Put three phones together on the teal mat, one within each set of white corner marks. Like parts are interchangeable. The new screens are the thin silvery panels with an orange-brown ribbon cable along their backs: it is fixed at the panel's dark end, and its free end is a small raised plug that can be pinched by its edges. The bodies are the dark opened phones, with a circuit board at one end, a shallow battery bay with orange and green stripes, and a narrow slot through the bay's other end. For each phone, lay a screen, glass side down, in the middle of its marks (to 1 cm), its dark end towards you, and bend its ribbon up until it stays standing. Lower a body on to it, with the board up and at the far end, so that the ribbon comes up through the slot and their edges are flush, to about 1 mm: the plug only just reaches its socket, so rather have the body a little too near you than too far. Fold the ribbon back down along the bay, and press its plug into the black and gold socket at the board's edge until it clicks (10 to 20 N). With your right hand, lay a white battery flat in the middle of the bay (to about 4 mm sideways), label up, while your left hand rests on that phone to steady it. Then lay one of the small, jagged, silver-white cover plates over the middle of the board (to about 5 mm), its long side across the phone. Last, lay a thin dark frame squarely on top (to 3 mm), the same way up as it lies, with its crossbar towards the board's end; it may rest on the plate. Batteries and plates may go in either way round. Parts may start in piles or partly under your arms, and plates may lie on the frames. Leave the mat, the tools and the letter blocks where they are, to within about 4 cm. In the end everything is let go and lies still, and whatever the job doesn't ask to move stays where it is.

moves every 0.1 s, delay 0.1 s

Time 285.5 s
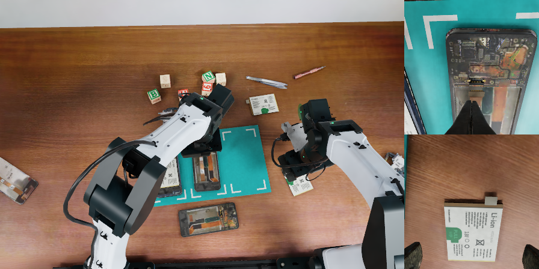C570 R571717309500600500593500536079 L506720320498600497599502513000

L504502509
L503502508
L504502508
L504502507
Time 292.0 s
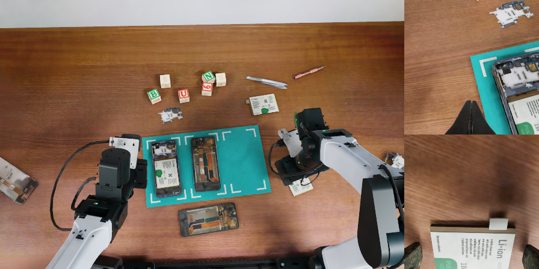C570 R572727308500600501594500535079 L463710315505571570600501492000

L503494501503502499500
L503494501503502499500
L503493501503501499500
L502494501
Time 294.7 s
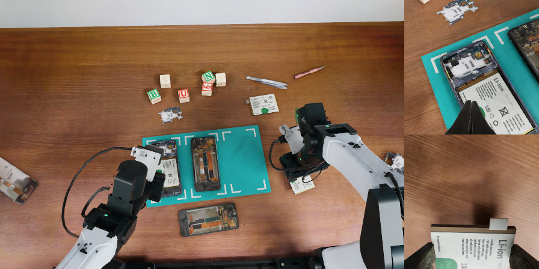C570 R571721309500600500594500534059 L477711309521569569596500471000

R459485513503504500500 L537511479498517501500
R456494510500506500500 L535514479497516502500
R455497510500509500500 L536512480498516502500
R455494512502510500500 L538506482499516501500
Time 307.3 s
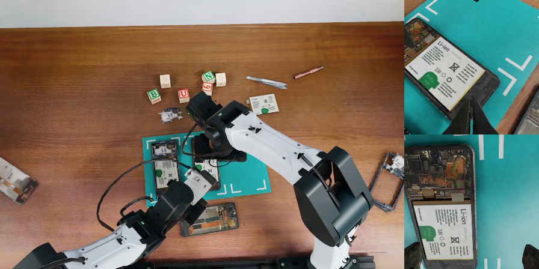C570 R520715316499600502600501501079 L507716296550567555574500433004

R532500502499506500500 L477485506499490495500
R532499503500506500500 L476488506498490495506
R537501502499506500500 L472491507497489495506
R545501500499507499500 L468490509496487494500
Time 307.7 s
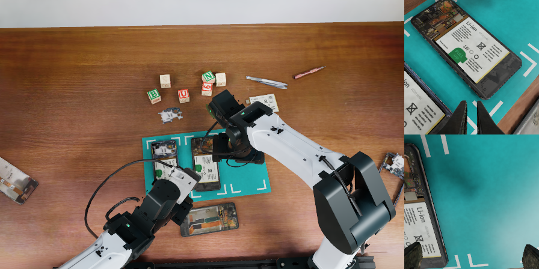C570 R531714315500600502600500493079 L497715296542571556582497442009

R546500502499508500495 L469486510497487493507
R545499501499507500495 L470485511498487493507
R546500501499507500500 L472480515500487492500
R546500500499507500500 L471481515500488493507
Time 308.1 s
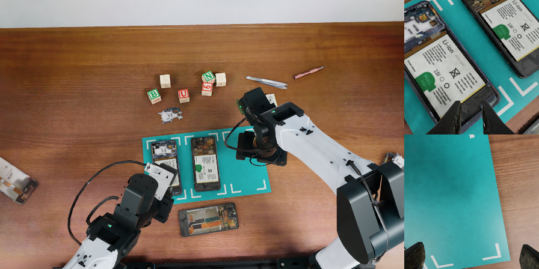C570 R546713315501600501599500483075 L484716296533577555590491457016

R545500500499507500500 L470481514500488493507
R545500500499507500500 L470479515501489494500
R530501500499504500500 L483478516504495495500
R531501500499503501500 L483479516504495496507
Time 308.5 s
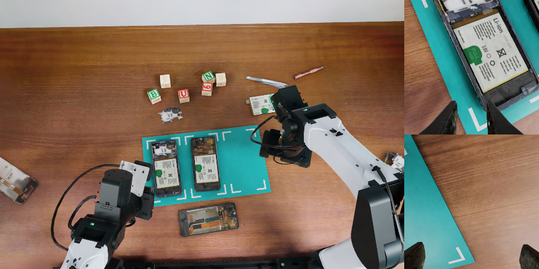C570 R560713315501600502596500473075 L472717296526581552596485475023

R536501499498504501500 L477481515502494497507
R545501499498507500500 L468483514501491497500
R530501498499504500500 L479482515504495498500
R529499500499503500495 L480482516504496498507
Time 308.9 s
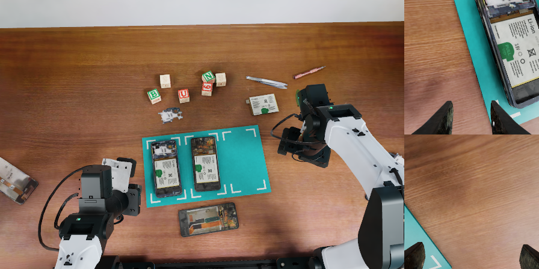C570 R571712316501600502594500466075 L463717296522585549597481488029

R535497503500504500495 L475481518503494499507
R544495506501506500500 L466482519502491499500
R533494506501504501500 L474482519504494500500
R533497504500504501500 L473483517504494500507
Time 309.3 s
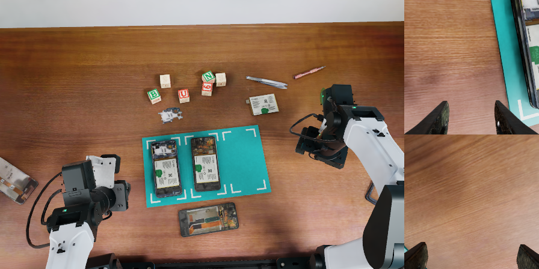C570 R582712316501600502592500460071 L455717296519588544598479500035

R536500503498505501500 L469482517503493500507
R544503501497506501500 L462482517502490500500
R532504502497504501500 L472483517504494501500
R533504500497504502500 L470484516504494502506
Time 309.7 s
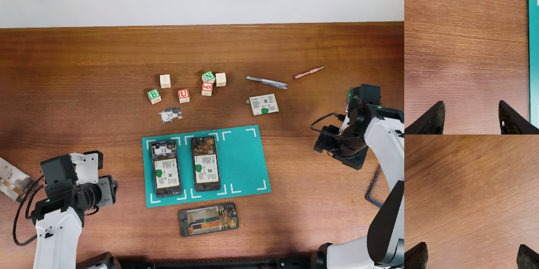C570 R593711316502600503588500453071 L446716297516590540597478512042

R537501501498505502500 L466484515502492502506
R546499502499507501500 L458484516501489502500
R532501503498504501500 L467484516504493503500
R532502502498503501494 L465486515503492503507
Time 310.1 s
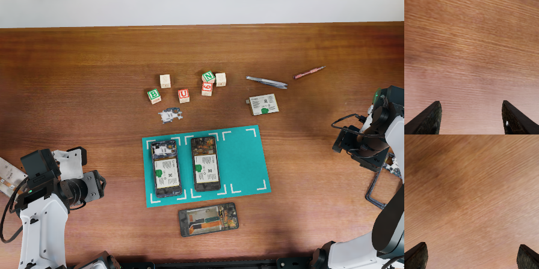C570 R605711315502600502584499446071 L437715298514592536594477523047

R537502502498504502494 L461486513501491503507
R547501501498507502500 L454486514499488504500
R534501502499505502500 L464487513501492505500
R533502501499504502500 L462488512501491506507
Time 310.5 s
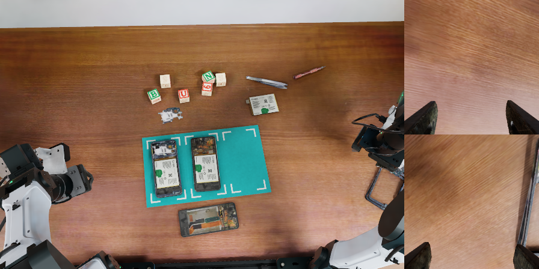C570 R616710315502600502581499441066 L429715299512594532591477534053

R537502501499505502500 L458488510499489505507
R547502501498507502500 L450488511498486505500
R534504501498505502500 L460488510500489505500
R534504501499505502500 L459488509499488505507
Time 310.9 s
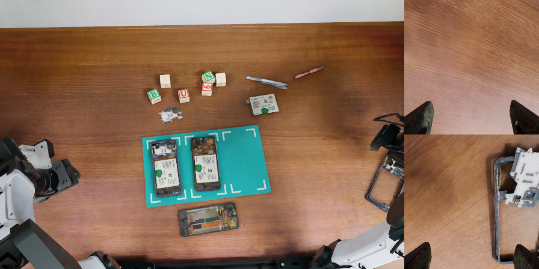C570 R627709315503600501576499435066 L419714301509596527588479543060

R538504500499506502500 L456488508498487504507
R546504499499507502500 L448489510497485505500
R540513499499506502500 L444489509496483505507
R531522499499504502500 L443489508495482505507
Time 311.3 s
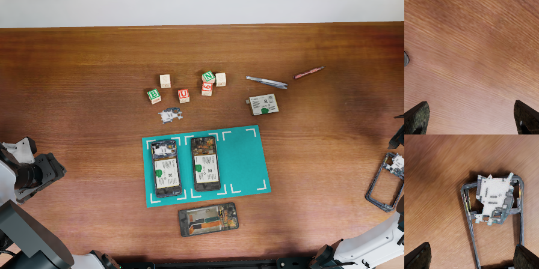C570 R637708315503600501572499431066 L411714302508597522583481553066

R522525498498503503500 L446489508496483505500
R517519500499502502500 L446489507496483506507
R513511501 L444489506495483506507
R510506502 L447490505495484506500
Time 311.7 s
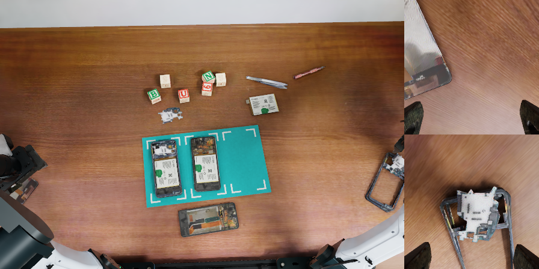C570 R643713314502600500569499428066 L397713303506599513573487567077

R509506502 L447491505495484506505
R510506502 L450491504496484506505
R507506500 L452492504497485506500
R503505500 L457492502497487506500
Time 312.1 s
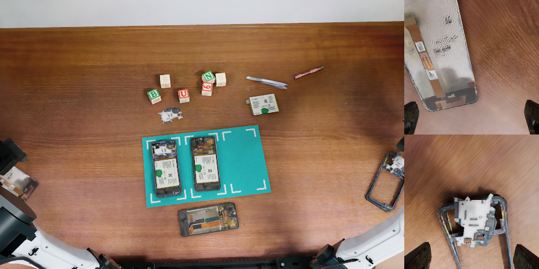C570 R645714314502600500569499428066 L386713305505600506564492576083

R501502501 L467492501499490506500
L472496501500492506505
L476499500500493506505
L476501500500494505500
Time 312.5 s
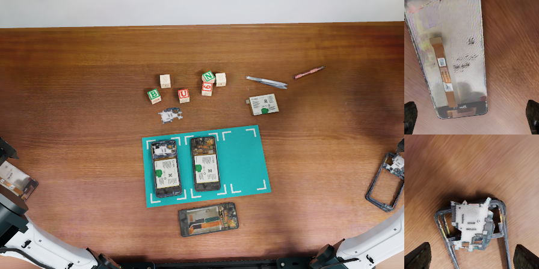C570 R645715314501600500569499428066 L379714305504600502557496582086

L477500500500494505500
L477499500501494505500
L478498500501495506500
L478499500501495506500
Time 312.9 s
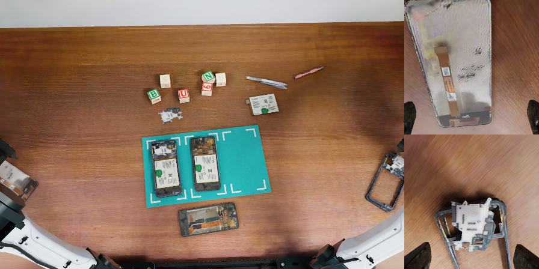C570 R645715314501600500569499428066 L377717305505600499555498583087

L478498500501495505500
L479495501502495505500
L481493500502496506500
L482492500502497506500
